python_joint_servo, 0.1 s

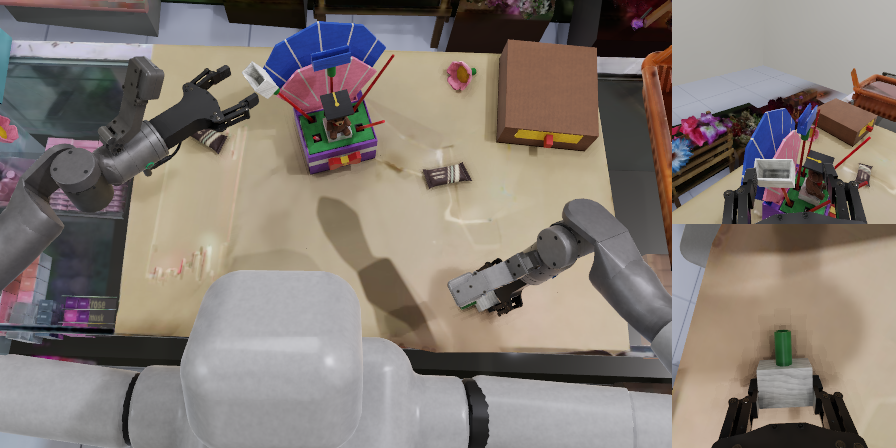R joints 15 108 -35 -129 18 -1 63, 204 -303 17, -11 24 -97, 92 40 0, 45. L joints -94 84 91 -126 -99 10 -5, 455 116 285, 66 -74 -13, -73 -67 13, 63. Camera 2 -45 1040, 31 1 -95, 2 -100 -1
right.servo_j([0.266, 1.886, -0.619, -2.260, 0.306, -0.010, 1.093])
right.gripper.move(0.045)
left.servo_j([-1.634, 1.473, 1.582, -2.195, -1.728, 0.181, -0.095])
left.gripper.move(0.063)

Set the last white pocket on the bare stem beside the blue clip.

right.servo_j([0.282, 1.906, -0.609, -2.265, 0.335, -0.015, 1.108])
right.gripper.move(0.033)
